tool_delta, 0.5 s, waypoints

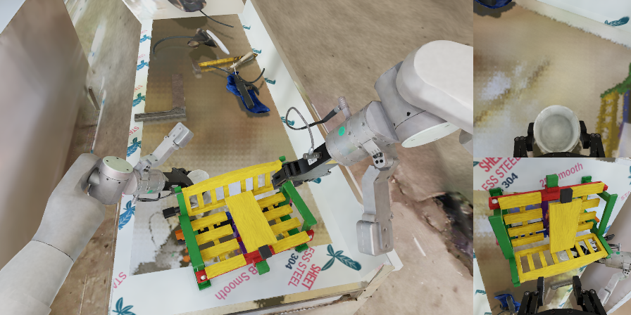R 94 421 336, -40 88 26, -89 -30 -35, 39. L -110 636 506, 55 65 52, 68 1 -74, 60. Camera 694, 0 73 68, 100 0 0

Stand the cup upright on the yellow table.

R498442481481513546501 L521499415497501500459
